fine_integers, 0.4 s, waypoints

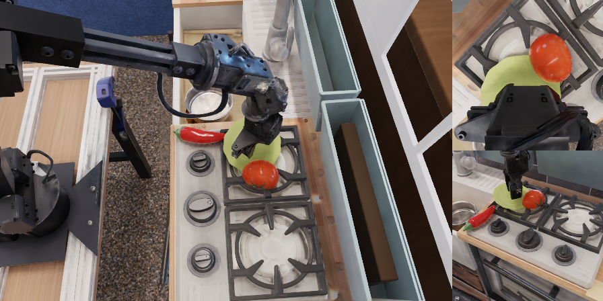R 330 75 48, 1 -2 -100, -68 -73 1, 29. Camera 272 -171 515, 3 45 -89, 100 -7 0
32956,7477,4832,29076,-11492,242,2888

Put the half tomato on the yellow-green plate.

33945,3828,8037,30764,-6209,210,5600
